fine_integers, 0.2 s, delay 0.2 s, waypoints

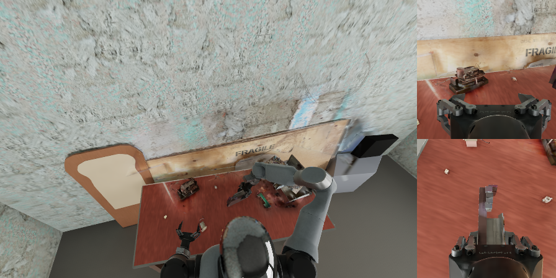R 469 -120 101, -10 37 -92, 93 37 4, 48. L 295 219 139, 95 -15 -29, -16 -99 0, 102. Camera -94 80 1293, 69 0 -72, -3 -100 -3
46856,-11966,10086,-15761,-23382,-3606,4764,29485,21913,13872,24433,-1897,18109,10180

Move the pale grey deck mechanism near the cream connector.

42184,-10030,9348,-12474,-25081,-2977,496,29485,21913,13872,24433,-1897,18109,10180
